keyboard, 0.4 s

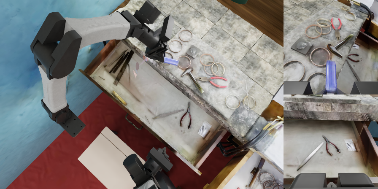R 90 839 -38, 61 44 66, 75 -3 -67, 0. L 80 704 336, 74 62 -27, -22 -16 -96, 19. Camera 755, -1 97 24, 100 1 0

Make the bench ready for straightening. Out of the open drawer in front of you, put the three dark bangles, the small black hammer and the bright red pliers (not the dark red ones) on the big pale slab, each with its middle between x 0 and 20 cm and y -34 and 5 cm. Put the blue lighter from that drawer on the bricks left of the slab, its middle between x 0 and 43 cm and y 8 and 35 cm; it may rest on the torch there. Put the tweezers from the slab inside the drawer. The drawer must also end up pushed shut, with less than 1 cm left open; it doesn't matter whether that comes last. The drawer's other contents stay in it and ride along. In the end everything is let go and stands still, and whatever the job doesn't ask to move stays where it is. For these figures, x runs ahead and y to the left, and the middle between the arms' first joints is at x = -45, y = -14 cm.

R> a35 f39 w2 i1 q1 l1 L> a3 f5 w80 k1 q7 j1 x12
